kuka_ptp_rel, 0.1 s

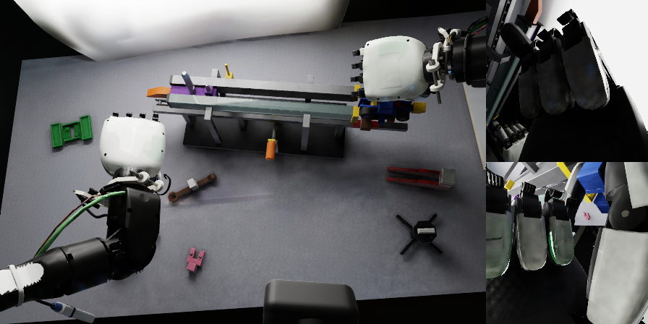R joints -6 -60 86 -115 60 9, 481 -129 169, -35 0 -94, -6 -100 2, 20, tips 48 96 68, 50 50 73, 23 76 8, 36 74 -7, 49 74 -22. L joints 41 -30 20 -70 -66 128, 344 275 179, 31 -21 -93, 95 11 29, 30, tips 27 -107 64, 26 -52 67, 13 -81 2, 28 -79 -10, 44 -78 -23. Camera 142 22 852, 28 12 -95, 7 -99 -11

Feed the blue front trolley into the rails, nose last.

R: PTP_REL {A1 0.08, A2 -0.25, A3 0.07, A4 -0.14, A5 -0.14, A6 0.19}
R: GRIP(0.0)
L: GRIP(35.0)
